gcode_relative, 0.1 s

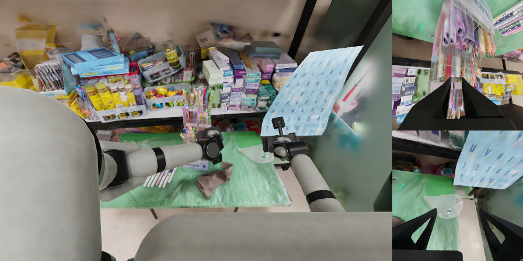R 590 -290 169, 74 -15 -65, 0 -98 22, 89. L 581 47 217, 69 33 -64, -44 90 -1, 22. Base. Camera 62 61 781, 70 2 -71, 0 -100 -2

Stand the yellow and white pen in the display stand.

T1 G91 G1 X0.0 Y0.0 Z0.0 A0.0 B0.0 C0.0 S89.4
T2 G91 G1 X-8.1 Y-1.4 Z9.7 A-2.4 B-0.2 C1.3 S22.4
